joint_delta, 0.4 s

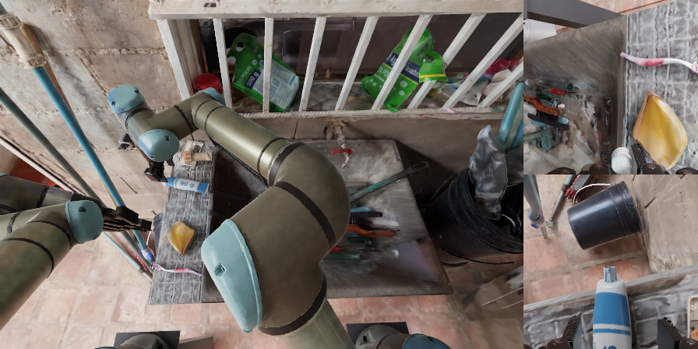R joints 129 -41 57 -106 -90 142, 532 305 71, -1 0 -100, 98 -22 -1, 60. L joints 101 -98 136 -117 -135 16, 315 305 150, 0 -71 -70, 0 70 -71, 17. Camera 83 14 773, 52 -3 -85, -3 -100 1

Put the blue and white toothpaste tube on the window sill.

R505526529449496485499 L500500500500500500483
